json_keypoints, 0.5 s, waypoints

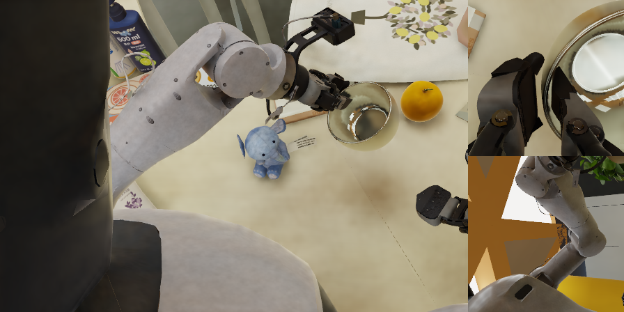R 300 -249 212, 55 79 29, -9 40 -91, 120. L 463 -111 151, 23 -55 -80, -73 -64 23, 5. Camera 5 -181 852, 43 30 -85, 14 -95 -27
{"right": {"points": [234.6, -343.5, 177.6, 306.1, -276.8, 276.3, 294.2, -221.5, 148.4]}, "left": {"points": [435.4, -45.0, 247.6, 453.5, -119.1, 154.1, 472.0, -102.9, 148.2]}}

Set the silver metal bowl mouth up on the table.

{"right": {"points": [234.0, -343.8, 177.2, 306.2, -276.8, 275.4, 293.2, -221.8, 146.7]}, "left": {"points": [472.9, -71.0, 215.5, 489.9, -105.3, 101.4, 503.2, -90.4, 100.6]}}
